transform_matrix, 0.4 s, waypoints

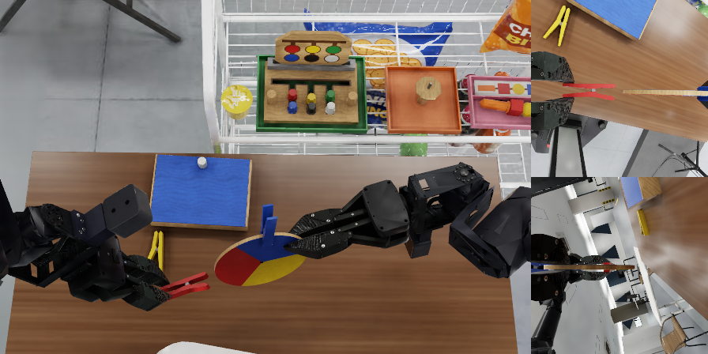R 329 -53 194, -26 96 -9, -92 -22 31, 6. L 270 135 153, -14 -51 -85, -92 -26 30, 17. Camera 148 -12 1070, 31 0 -95, -2 -100 0
right matrix: -0.276 -0.925 -0.263 0.329 -0.167 -0.223 0.960 -0.053 -0.946 0.309 -0.093 0.194; gripper: 0.006
left matrix: 0.375 -0.917 -0.138 0.270 -0.821 -0.259 -0.509 0.135 0.431 0.304 -0.849 0.153; gripper: 0.017

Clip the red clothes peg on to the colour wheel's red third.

right gripper: 0.000
left matrix: 0.355 -0.924 -0.145 0.271 -0.829 -0.239 -0.506 0.132 0.433 0.299 -0.850 0.156; gripper: 0.000
